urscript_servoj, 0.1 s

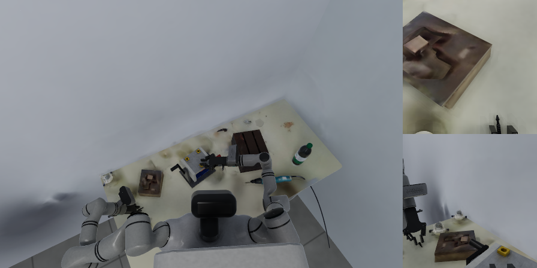R joints 33 114 -74 -63 85 82 277, 390 -3 184, 16 92 -36, 98 -18 -1, 20. L joints 16 -78 94 90 96 68 257, 199 353 20, 21 -37 -91, -87 -50 0, 20. Camera -146 48 1287, 54 -4 -84, -4 -100 2
servoj([0.5842, 1.9814, -1.2972, -1.1070, 1.4826, 1.4349, 4.8330]) # right
rq_move(177) # right
servoj([0.2741, -1.3534, 1.6472, 1.5663, 1.6806, 1.1821, 4.4789]) # left
rq_move(176) # left

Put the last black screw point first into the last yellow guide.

servoj([0.5860, 1.9751, -1.2964, -1.1309, 1.4827, 1.4403, 4.8588]) # right
rq_move(175) # right
servoj([0.2741, -1.3545, 1.6472, 1.5655, 1.6813, 1.1811, 4.4792]) # left
rq_move(175) # left
